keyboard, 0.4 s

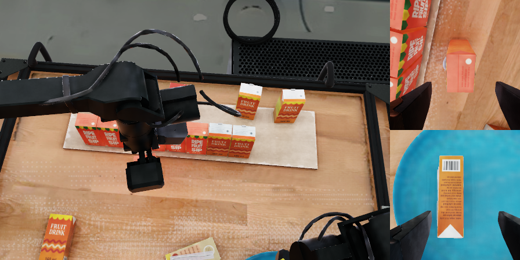R 217 744 7, -18 88 -44, -94 -2 34, 57. L -94 707 277, -1 100 0, 18 0 -98, 54. Camera 848, 1 91 42, 100 -1 0

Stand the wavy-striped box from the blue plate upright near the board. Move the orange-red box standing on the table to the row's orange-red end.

R> d6 f1 s2 k1 l1 x1
